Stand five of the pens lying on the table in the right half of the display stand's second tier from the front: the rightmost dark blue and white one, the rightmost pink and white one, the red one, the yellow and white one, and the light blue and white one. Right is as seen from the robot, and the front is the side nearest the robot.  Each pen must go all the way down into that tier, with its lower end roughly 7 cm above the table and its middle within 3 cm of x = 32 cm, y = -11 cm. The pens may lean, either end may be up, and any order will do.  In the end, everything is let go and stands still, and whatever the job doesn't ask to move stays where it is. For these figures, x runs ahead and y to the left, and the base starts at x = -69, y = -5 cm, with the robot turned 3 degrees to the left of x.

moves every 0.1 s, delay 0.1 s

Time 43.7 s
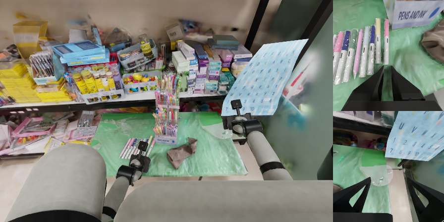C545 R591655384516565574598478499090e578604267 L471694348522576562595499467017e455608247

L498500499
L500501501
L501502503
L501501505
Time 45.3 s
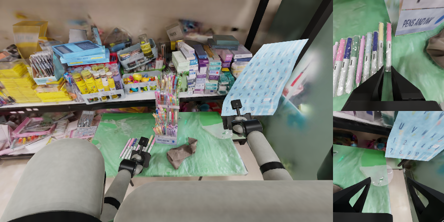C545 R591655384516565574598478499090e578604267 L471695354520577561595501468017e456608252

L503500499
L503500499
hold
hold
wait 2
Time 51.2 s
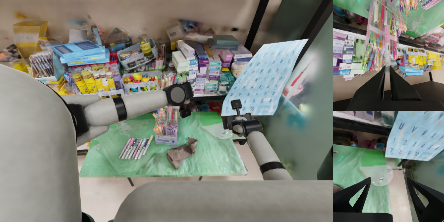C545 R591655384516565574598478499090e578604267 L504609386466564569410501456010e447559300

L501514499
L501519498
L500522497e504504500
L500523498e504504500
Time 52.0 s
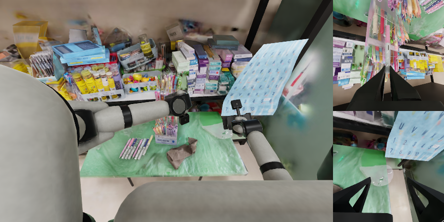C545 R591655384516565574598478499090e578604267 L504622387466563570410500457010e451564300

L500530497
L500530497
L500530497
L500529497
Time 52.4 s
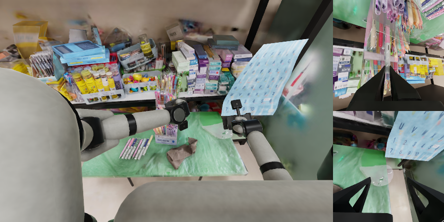C545 R591655384516565574598478499090e578604267 L504632387466563570410500456010e453568299

L500527497
L500522497
L499519498
L499515499
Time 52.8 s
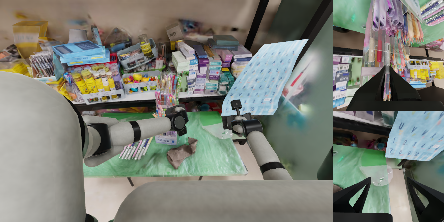C545 R591655384516565574598478499090e578604267 L503643386466564569410499457010e456573298

L500512498
L500507499
L500504500
L499502500
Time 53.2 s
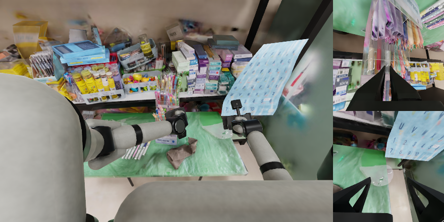C545 R591655384516565574598478499090e578604267 L503647386467564569410499457010e458575298

hold
hold
hold
L499501501500499498514
L499501500500500499512
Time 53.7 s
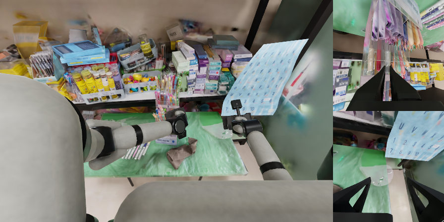C545 R591655384516565574598478499090e578604267 L503647386467564569410500457012e458575298

L499500500500500499508
hold
L497502499
L497502499
L498500496
L499498493
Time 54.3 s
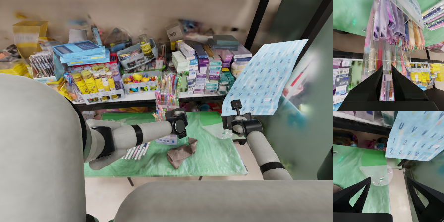C545 R591655384516565574598478499090e578604267 L504647386468564570410501457022e458575297

L500491489
L500487486
L499486480499496497500
L496484477499493492500
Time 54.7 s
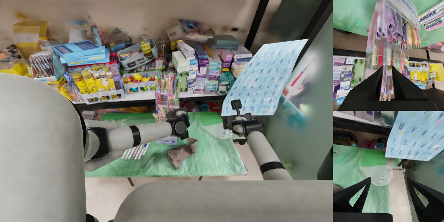C545 R591655384516565574598478499090e578604267 L506643382469564570410503457022e454574296

L492488467496491484500
L487492460494489478500
L478501460491489474500
L472510463489490472500
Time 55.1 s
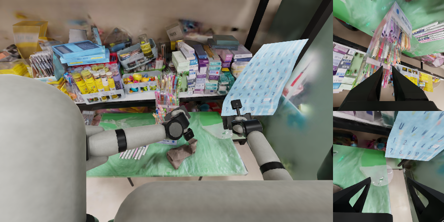C545 R591655384516565574598478499090e578604267 L506636370480574564418524447022e443573290

L466515469489490474500
L466521469488489475500
L465529470487485476500
L463533473487480477500
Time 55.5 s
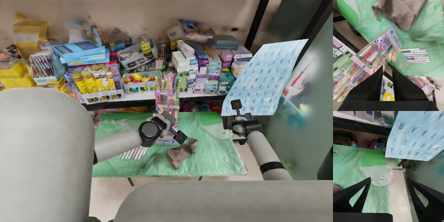C545 R591655384516565574598478499090e578604267 L495641359504586551440543432022e429572278

L463539476488472477500
L465542478489466477500
L468547479490458475500
L470550481492453474500
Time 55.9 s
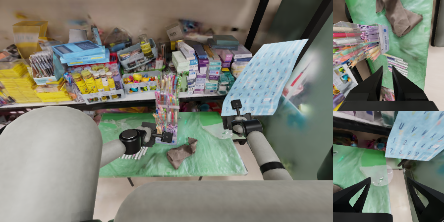C545 R591655384516565574598478499090e578604267 L480654353514589544490545411022e425578266

L476553484495450472500
L482556485497448470500
L488554486498453471500
L495550489500458472500
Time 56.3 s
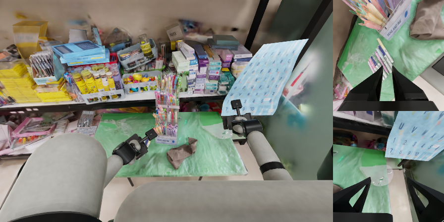C545 R589653386516565574598478499090e576601269 L466669353514585552565532431022e434594254

L501539497503468475500
L504532501504475478500e538518494
L505522502503484483500e524510501
L502515503502489488500
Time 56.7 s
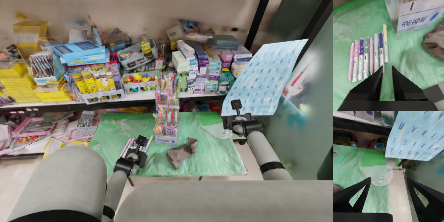C545 R589653386516565574598478499090e576601269 L464685352515579560594508466022e452605247

L502507503502494493500
L505504501501497495500
L503500502501499497500
hold
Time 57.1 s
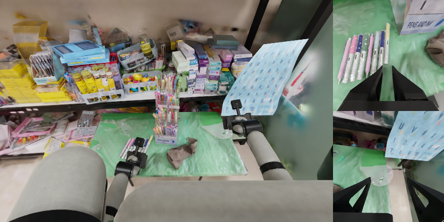C545 R589653386516565574598478499090e576601269 L464687353517576563596501474022e456607247

hold
hold
hold
hold
hold
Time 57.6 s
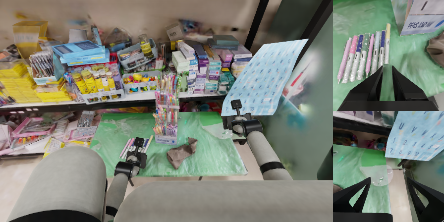C545 R589653386516565574598478499090e576601269 L464688353517576563597500474022e456607247

hold
L503502500500503500495
L504505501499504500495
L504506500499505501500
L503503502500504501500
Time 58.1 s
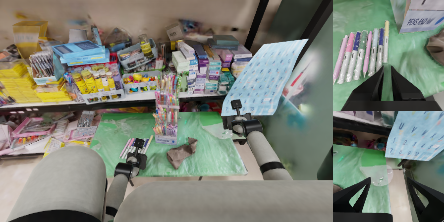C545 R589653386516565574598478499090e576601269 L464689352519576562596498473017e456607248

L503503502
L502505500
L502504500
L503503501
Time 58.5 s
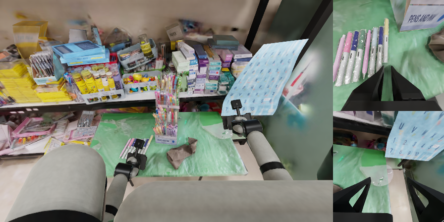C545 R589653386516565574598478499090e576601269 L464691352520576561596499471017e456606249

L504502502
L502501503
L501500504
L500500504
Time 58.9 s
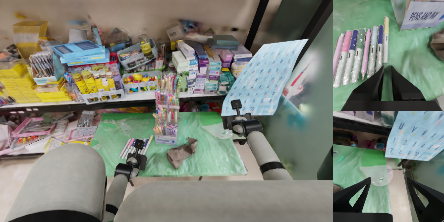C545 R589653386516565574598478499090e576601269 L464692353520576561596499471017e456606250

L499499504
L499499503
L501499502
L501499501
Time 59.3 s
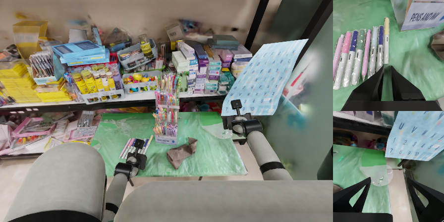C545 R589653386516565574598478499090e576601269 L464692353520576561595498470017e456606251

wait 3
L502499501
hold
hold
L501499503
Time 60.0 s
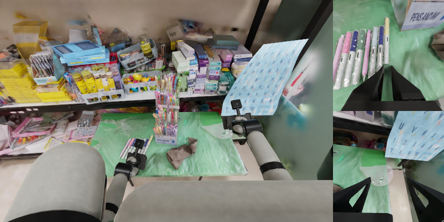C545 R589653386516565574598478499090e576601269 L464692353520576561595499470017e456606251

L502498506501500501500
L503497507
L505499506
L505500505
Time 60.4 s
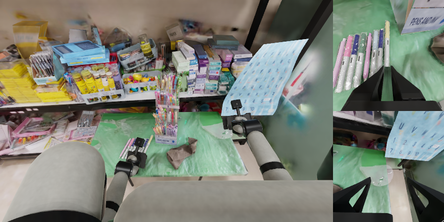C545 R589653386516565574598478499090e576601269 L464691355520576562595499470017e456606252

L506500506
L505500507
L504500507500499501500
L503500507
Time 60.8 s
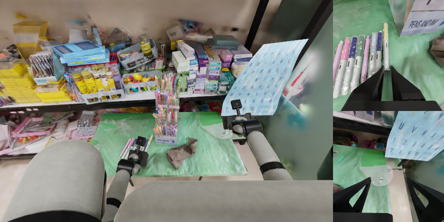C545 R589653386516565574598478499090e576601269 L466692357520576562595499470017e457606254

L502501505
L501502503
L500501502
hold
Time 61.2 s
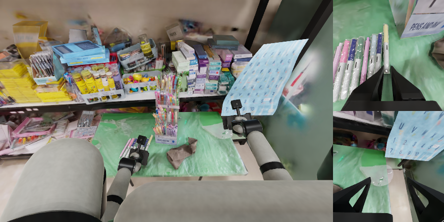C545 R589653386516565574598478499090e576601269 L466692359520576562596499470017e458606256

hold
hold
hold
hold
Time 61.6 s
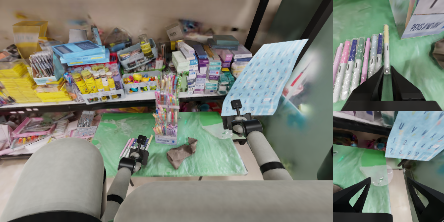C545 R589653386516565574598478499090e576601269 L466692359519576562596500471017e458606257

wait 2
L500502500500497500500
L500504500500494500500
L500503500500496500495
L500502499500499500495
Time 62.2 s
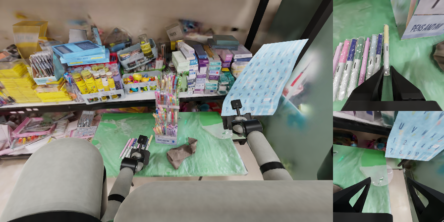C545 R589653386516565574598478499090e576601269 L467692360517576563597500474016e460606257

L497502498500499500494
L497502497499499500495
L497501498499499500495
L497501499499499500495
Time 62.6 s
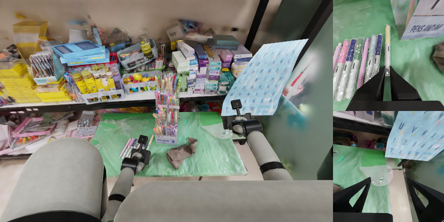C545 R589653386516565574598478499090e576601269 L467693360517576563597500474011e460607257

L497502498499499500495
L497498495501499499506
L496493493502499499500
L493487484503499499500
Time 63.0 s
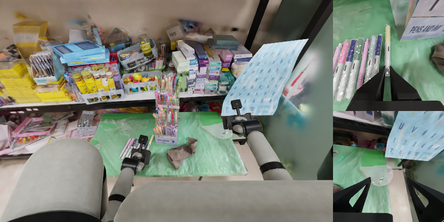C545 R589653386516565574598478499090e576601269 L468691360517575564597500474010e460607255

L489484474502499499500
L484486466499502503500
L483487464497505507500
L485476465495514515500
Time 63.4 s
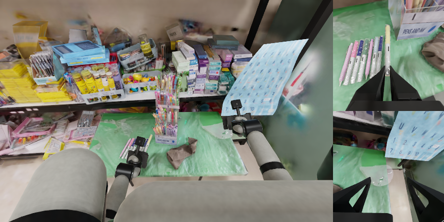C545 R589653386516565574598478499090e576601269 L465684352517573567596503472011e454606244

L486465466494521521500
L496458472494533526500
L506455479494541527500
L512453488495546529500
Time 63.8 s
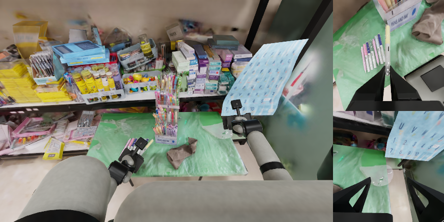C545 R591655384516565574598478499090e578604267 L465672339516581556576527441011e438599236

L511446501498548529500
L516442511501547528500
L518441518504546527500
L527442525505541525500e489455543
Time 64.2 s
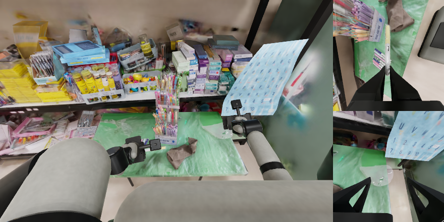C545 R591655384516565574598478499090e578604267 L473652338516588544509543410011e419577251

L528442530507536524500e498466541
L532442537509529523500
L532446541511522523500
L538453540509516522500
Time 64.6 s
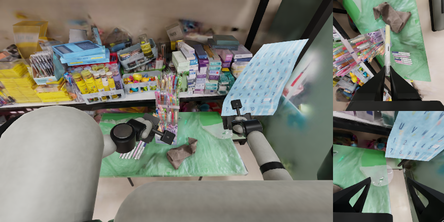C545 R591655384516565574598478499090e578604267 L486630350507588547452544425011e419566267

L539457541509512522500e530499548
L537460545510509523500e537496551
L535462546509508524500
L530472543507507523500
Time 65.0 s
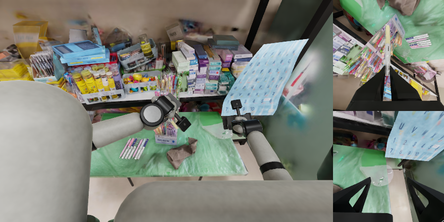C545 R591655384516565574598478499090e578604267 L499616366488581558427532440011e431566285

L527481537505507523500
L519490531504507520500
L515493526503507518500e528482523
L509497519502506514500e520482517
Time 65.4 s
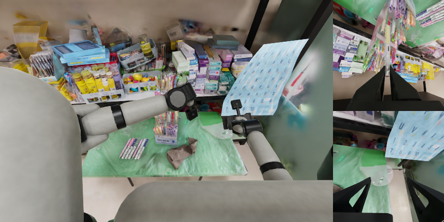C545 R591655384516565574598478499090e578604267 L508610380471570566414511450011e445563298

L507497514501505510500
L504497509501503504500
L503500504500502502500
hold
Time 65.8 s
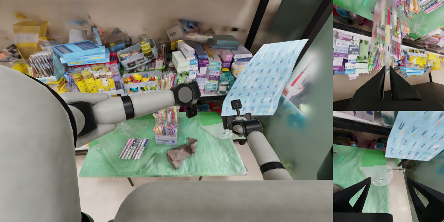C545 R591655384516565574598478499090e578604267 L510609385467565569411501455011e451559302

Le501494502
Le501495502
hold
hold
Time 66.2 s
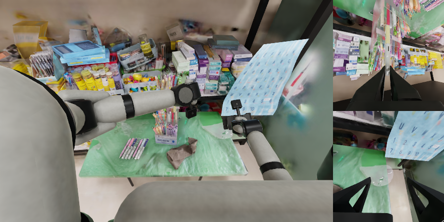C545 R591655384516565574598478499090e578604267 L511609385466564569410500457011e451558303

hold
L500502499
L499505499500498498500
L500510499
L500514499
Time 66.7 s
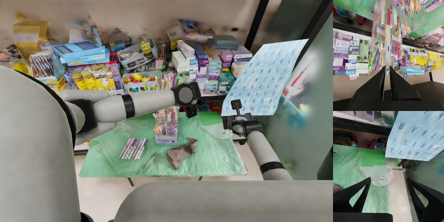C545 R591655384516565574598478499090e578604267 L510609386466564569411501455011e451558303

L500519498
L500521498e505503500
L501523498e506503501
L501523498
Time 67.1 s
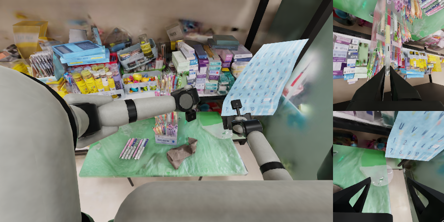C545 R591655384516565574598478499090e578604267 L510615386466564569411502455011e453560302

L501522500
L500526499
L499531497
L499531497
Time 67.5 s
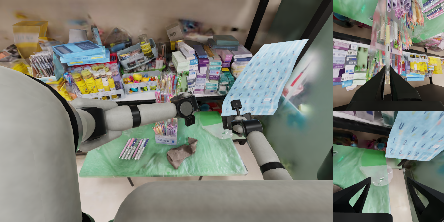C545 R591655384516565574598478499090e578604267 L510625386466564569411501455011e456563302

L499530498500500501500
L499530497
L500528496
L500526497
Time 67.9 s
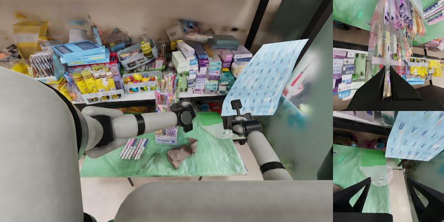C545 R591655384516565574598478499090e578604267 L509636386465564569411500454011e459569301

L499522498500501501500
L499520498
L500514498
L501511498
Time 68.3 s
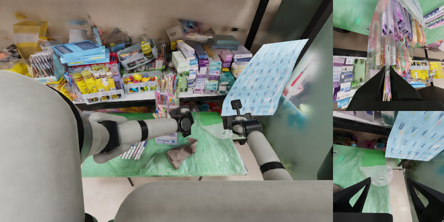C545 R591655384516565574598478499090e578604267 L508644386465564569411499455011e462572300

L500507499
L500506499
L500503499
hold
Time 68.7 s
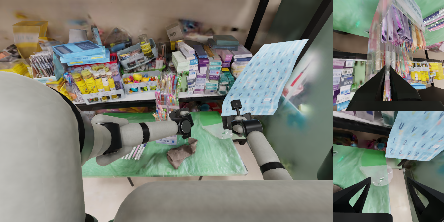C545 R591655384516565574598478499090e578604267 L508647385465564569410499456011e463574300

hold
hold
L500501500501499500514
L500501499501499500512
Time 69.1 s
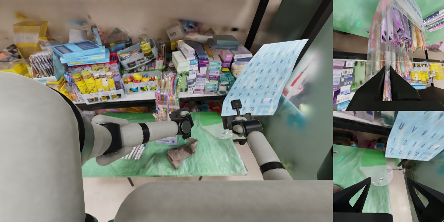C545 R591655384516565574598478499090e578604267 L508647385465563569410499456012e463574300

L500501499500500500508
hold
L498501500
hold
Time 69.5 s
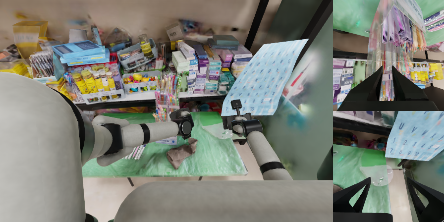C545 R591655384516565574598478499090e578604267 L509647385465563569411500455022e463574299

L499499496
L501497494
L501491490
L500487486
L498483482499497497500
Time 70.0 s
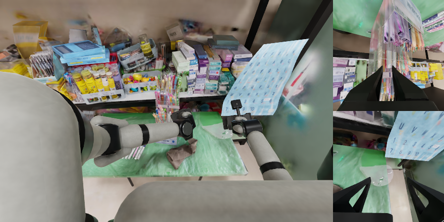C545 R591655384516565574598478499090e578604267 L511645382466563570410500456022e461574299

L495484478499494492500
L487488468496491484500
L481492460494489478500
L470500460492490475500
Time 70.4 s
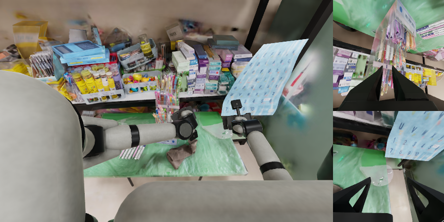C545 R589653386516565574598478499090e576601269 L509634375474570566415516449022e449569298

L464510462490491473500
L455516468489490474500
L452521469488490475500
L449529469487485476500
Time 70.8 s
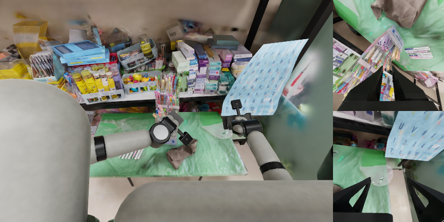C545 R589653386516565574598478499090e576601269 L498636362497584555433539437022e431567285

L448534470487481478500
L450540472488473477500
L451543475489467477500
L452547478490459476500
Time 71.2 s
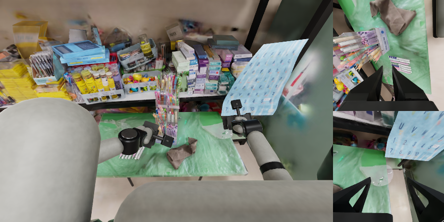C545 R589653386516565574598478499090e576601269 L479648353513589544472545415022e420568271

L455550480492454475500
L459553482495450473500
L465556483496449472500
L478554486498454472500
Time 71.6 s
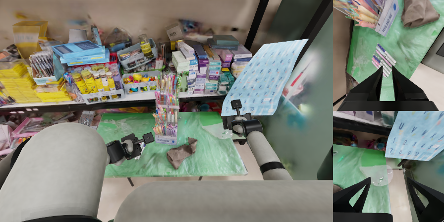C545 R589653386516565574598478499090e576601269 L462662350516587547537539416022e420577261

L486549490501459473500
L495539496503469476500
L499533499503476479500
L501522502503484484500
